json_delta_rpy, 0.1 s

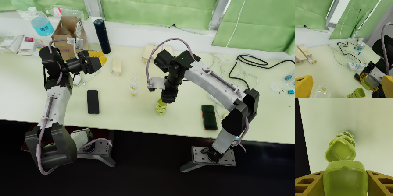R 224 -47 182, 0 14 -99, 100 -1 0, 43. L 297 233 334, 49 -87 0, -74 -42 52, 79. Camera -161 25 852, 48 1 -88, 7 -100 2

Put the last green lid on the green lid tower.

{"right": {"grip": 0.35}, "left": {"grip": 0.83}}
